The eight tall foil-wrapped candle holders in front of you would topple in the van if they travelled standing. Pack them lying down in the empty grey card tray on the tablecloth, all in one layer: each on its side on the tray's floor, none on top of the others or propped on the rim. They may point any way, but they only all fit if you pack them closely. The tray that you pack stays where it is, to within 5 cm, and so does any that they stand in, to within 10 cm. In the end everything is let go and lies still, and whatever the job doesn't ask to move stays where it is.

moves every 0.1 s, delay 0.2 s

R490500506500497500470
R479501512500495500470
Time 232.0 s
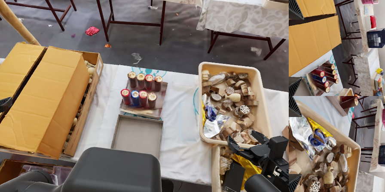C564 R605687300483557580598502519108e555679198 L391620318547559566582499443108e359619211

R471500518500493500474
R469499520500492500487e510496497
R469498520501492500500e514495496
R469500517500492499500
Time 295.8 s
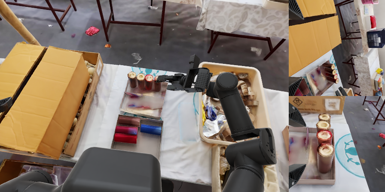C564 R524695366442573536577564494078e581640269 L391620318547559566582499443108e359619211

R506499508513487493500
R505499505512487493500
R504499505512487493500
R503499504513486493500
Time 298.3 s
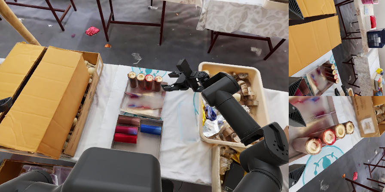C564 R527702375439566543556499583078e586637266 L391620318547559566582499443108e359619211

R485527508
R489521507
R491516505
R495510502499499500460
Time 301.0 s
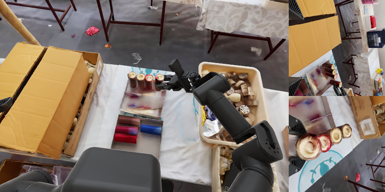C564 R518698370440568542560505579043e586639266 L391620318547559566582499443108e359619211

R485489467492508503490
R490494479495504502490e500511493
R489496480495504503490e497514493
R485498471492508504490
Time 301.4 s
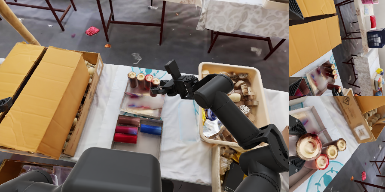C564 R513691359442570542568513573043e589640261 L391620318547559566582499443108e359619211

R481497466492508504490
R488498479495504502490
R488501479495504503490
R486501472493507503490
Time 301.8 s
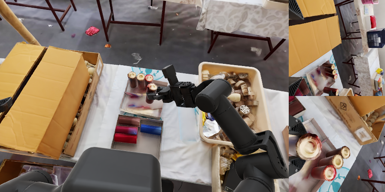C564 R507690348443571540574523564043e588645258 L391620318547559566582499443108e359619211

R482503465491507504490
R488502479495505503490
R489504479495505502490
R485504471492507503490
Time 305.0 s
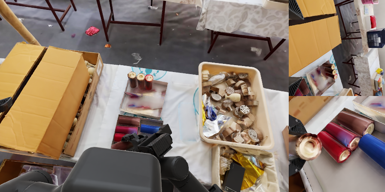C564 R478705287443581516538543418043e566678215 L391620318547559566582499443108e359619211

R496503496487513506490e498501502
R497502496488512505490
R496501497488512505490
R496502497488513505490e494502501
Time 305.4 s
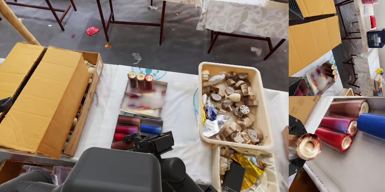C564 R477706285440579512518528406043e563679215 L391620318547559566582499443108e359619211

R497503497488513505490e499501504
R497502497488512505490
R497501498488513506490
R497502498490510505490e499500504
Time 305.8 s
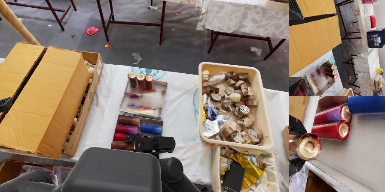C564 R476707285436576510497511401043e561680215 L391620318547559566582499443108e359619211

R498504498493506503490e507498508
R500501501498502500490
hold
hold
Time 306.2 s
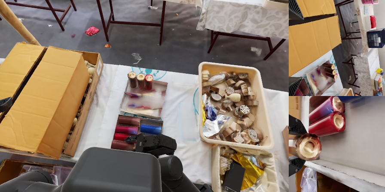C564 R476708285434574509486500401043e560680216 L391620318547559566582499443108e359619211

hold
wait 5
R500506499
R499512499500501499490
R501518499
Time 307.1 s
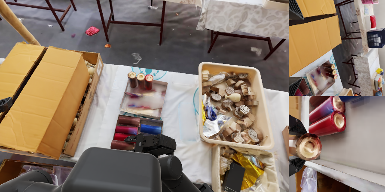C564 R475708284433574509487501401043e560680216 L391620318547559566582499443108e359619211

R500519499e509497499
R501519500e510497500
R503518501
R499514500
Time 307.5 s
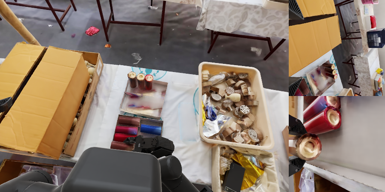C564 R475715284434575510486500401043e561680214 L391620318547559566582499443108e359619211

R498512500
R497509501
R497507500
R499505499499500500514
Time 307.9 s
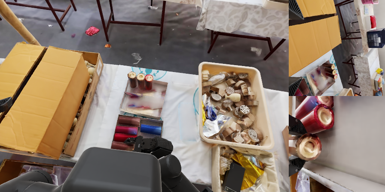C564 R474719285434575510486501401043e561680214 L391620318547559566582499443108e359619211

R500503499499500500508
R500501499500500500505
R500500499
R500482500
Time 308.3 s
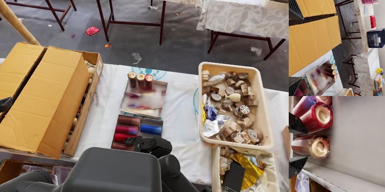C564 R474720285434575509486500401050e561680214 L391620318547559566582499443108e359619211

R501465500
R504458514505497499529e513494535
R510462526508494498529e520489544
R517473534510493496522
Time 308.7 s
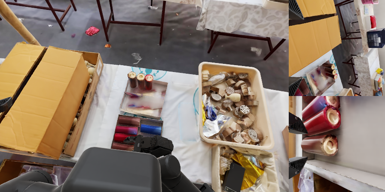C564 R474709285434575509487501401056e562679220 L391620318547559566582499443108e359619211

R517482535510493496508
R517488534510494496500
R513493524507497497500e517487519
R513495523506496497500e519485520
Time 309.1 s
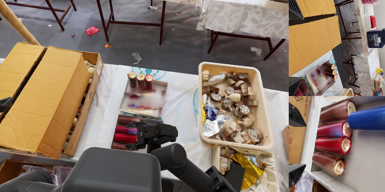C564 R480700298437576513499515401078e569674233 L391620318547559566582499443108e359619211

R517493530508494495500
R519492537510494495500
R513495524506496497500
R514497523506497497500
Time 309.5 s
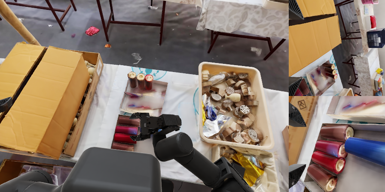C564 R484697308439578515508526404078e575669240 L391620318547559566582499443108e359619211

R515496529508494497500e515484513
R519494536510494496500e516482516
R515496525507497497500
R512497523506496497500
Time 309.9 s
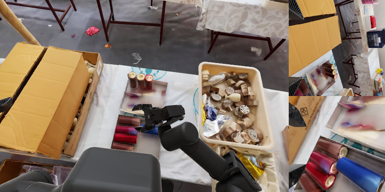C564 R490696319441578519517535408078e578665244 L391620318547559566582499443108e359619211

R515497529508494496500
R519496536510494496500
R513498523506497498500
R514498523506497497500
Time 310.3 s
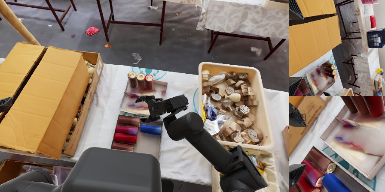C564 R494694329442578523527545415078e581661249 L391620318547559566582499443108e359619211

R515497529509493496500
R518498531509494496500
R518498532510493496500
R517499533512491495500
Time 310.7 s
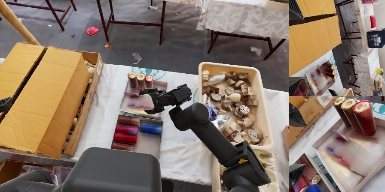C564 R499693339443578526536552423078e582657253 L391620318547559566582499443108e359619211

R515499526509495496500e498495509
R513500524509494496500e497496508
R513499527513490495500
R516499530514490494500
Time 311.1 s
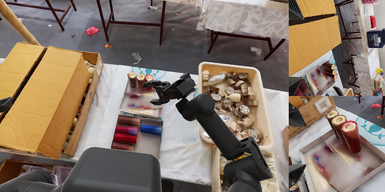C564 R504693349444577531548561437078e582653257 L391620318547559566582499443108e359619211

R515500527514490494500
R512500523514490494500
R511500520514489494500
R509500516514489495500
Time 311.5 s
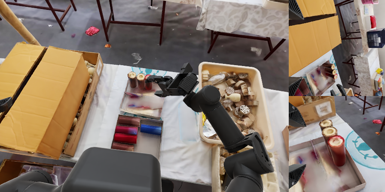C564 R509693360445574539562567460078e582649262 L391620318547559566582499443108e359619211

R509501514513490495500
R508502512513489494500
R508501511514489494500
R507500509514490494500
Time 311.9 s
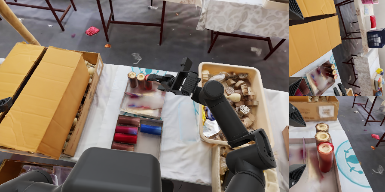C564 R511694366443569545572568486078e583645264 L391620318547559566582499443108e359619211

R506501507514490494500
R503500505514489494500
R504500504514489494500
R503500504514489494500e503501496
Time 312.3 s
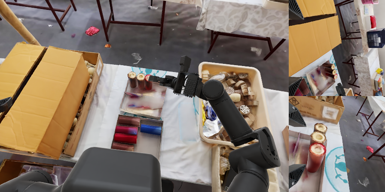C564 R513694370441564550578561513078e584643265 L391620318547559566582499443108e359619211

R503501504514489494500e503502495
R501501502513489496500
R503502502513489495500
R503503501514489494500
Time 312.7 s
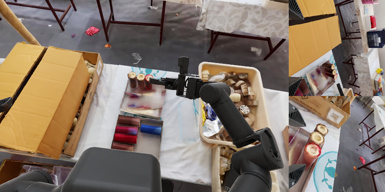C564 R514693372438557553578550538078e586643263 L391620318547559566582499443108e359619211

R502502502514489494500
R502503501513489494500
R502503501513489494500
R503502502514489495500
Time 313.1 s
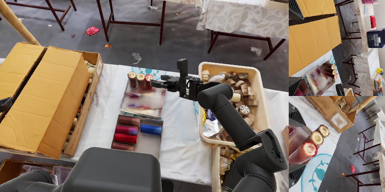C564 R514694373433552554573532560078e588642261 L391620318547559566582499443108e359619211

R504503502514489495500
R504506501513489494500
R503507500513489494500
R502506500510492496500e496509498
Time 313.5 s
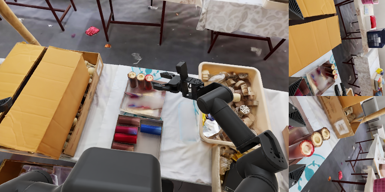C564 R515694374428546552563511577078e588643260 L391620318547559566582499443108e359619211

R502506499506495497500e496509498
R501502500503498499500
R502501501
hold
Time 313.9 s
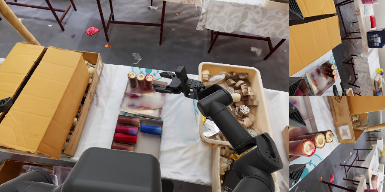C564 R515695374426544550556500583078e587645260 L391620318547559566582499443108e359619211

hold
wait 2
R497506504
R492513508
R486521509
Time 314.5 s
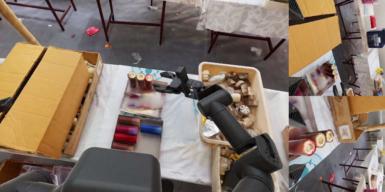C564 R515696375426544551556499583078e585646261 L391620318547559566582499443108e359619211

R484528509
R484530508
R485528508
R489522506
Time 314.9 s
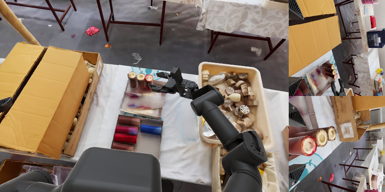C564 R509705379426543551556499583078e577650265 L391620318547559566582499443108e359619211

R492517504
R496511502499500500460
R497507501499500500460
R499503501500500500460
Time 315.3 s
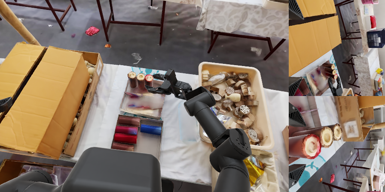C564 R506712381425543551556500583071e570652268 L391620318547559566582499443108e359619211

R500501500500500500475
R503497499500500500485
R505494498500500500485
R509489498500500500485
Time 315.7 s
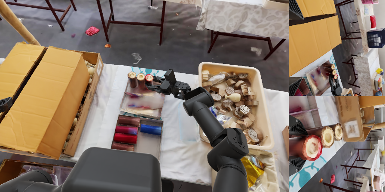C564 R505712381425544550556500583043e570652269 L391620318547559566582499443108e359619211

R512485499
R508473498
R503464496e520494489
R499473499e511498493
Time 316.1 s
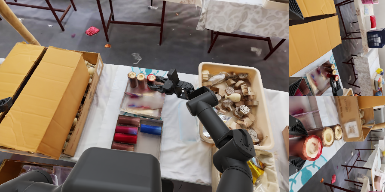C564 R509708379426545550556501583043e574651267 L391620318547559566582499443108e359619211

R500489501
hold
hold
hold
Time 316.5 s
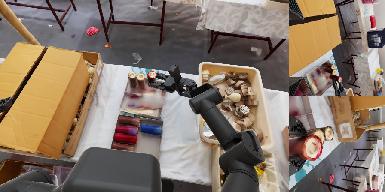C564 R509701379425544550556500583043e580649264 L391620318547559566582499443108e359619211

hold
R500482485497503501490
R499465471494506502490
R499467465494507503490
R498481465493508503490
R498490463492508503490
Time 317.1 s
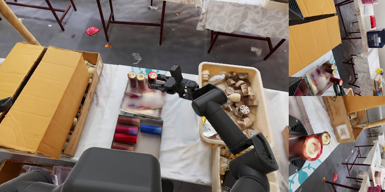C564 R509691370429545553563508577043e587648258 L391620318547559566582499443108e359619211

R499492479496504502490e508504484
R500496479496504502490e506506483
R499497470493508503490
R498497463492508503490
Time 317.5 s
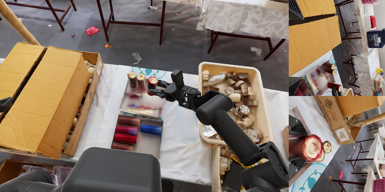C564 R509689359432548556570517570043e593647248 L391620318547559566582499443108e359619211

R499499463492508504490
R500502463491508504490
R500505463491508503490
R499505464491509503490e504506474
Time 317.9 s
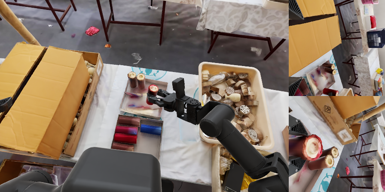C564 R509688344437552558576529558043e597648239 L391620318547559566582499443108e359619211

R498506463491509504490e503506473
R498506466492508504490
R500508467491509503490
R500509465489510504490
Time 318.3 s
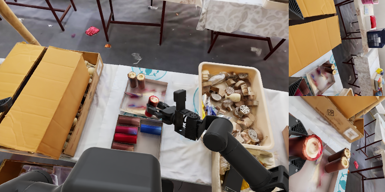C564 R508690330442556559581539543043e600649229 L391620318547559566582499443108e359619211

R499508472492507503490
R499509474491509503490
R499510469488512505490
R498512467487512505490
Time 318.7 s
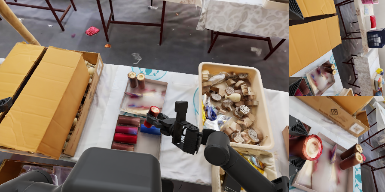C564 R509693319448561559584547525043e601648221 L391620318547559566582499443108e359619211

R499513470487513505490e495507479
R498510474487513505490e493510482
R497510476487513506490
R497508481487512506490
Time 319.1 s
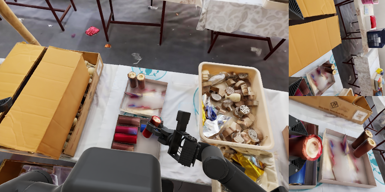C564 R509698307455569557583556498043e600650214 L391620318547559566582499443108e359619211

R498509482487512506490
R498506487488513505490
R497506488487513505490
R496505490487513506490
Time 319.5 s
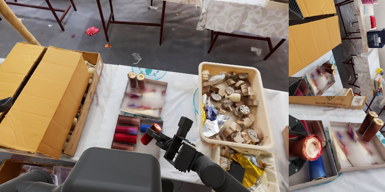C564 R510701301460576552576559472043e597654210 L391620318547559566582499443108e359619211

R497505491487513506490
R496504492487512506490
R496504493487512506490
R497503495488513506490e481518498
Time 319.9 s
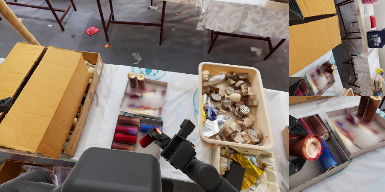C564 R509703297464582544564556447043e591660208 L391620318547559566582499443108e359619211

R497503495488513506490
R498503496487513506490
R498503497487513505490
R498502498488513505490
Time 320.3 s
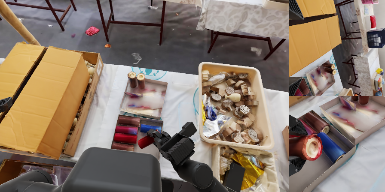C564 R509705295464587535547549426043e584667209 L391620318547559566582499443108e359619211

R497502498488513506490e494505514
R498503498488513505490e499502518
R500503498488512504490
R497502499488512505490
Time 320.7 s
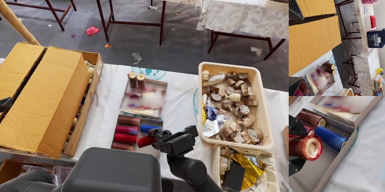C564 R509706294464590525527536411043e579671213 L391620318547559566582499443108e359619211

R497502499488513505490e510493529
R499502499488512504490e514489531
R500502500488511504490
R500502501488512504490
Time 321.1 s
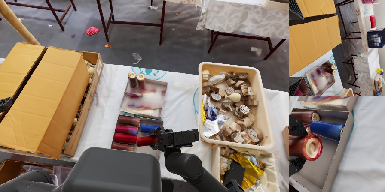C564 R508707292461591515506519402043e580670222 L391620318547559566582499443108e359619211

R499502500488513505490
R499501501491509504490
R499501500494506502490e504494513
R499500501497503501490e505494510
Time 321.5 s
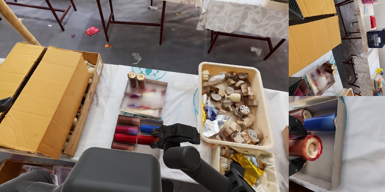C564 R508708292457590507488503401043e581668229 L391620318547559566582499443108e359619211

hold
hold
hold
hold
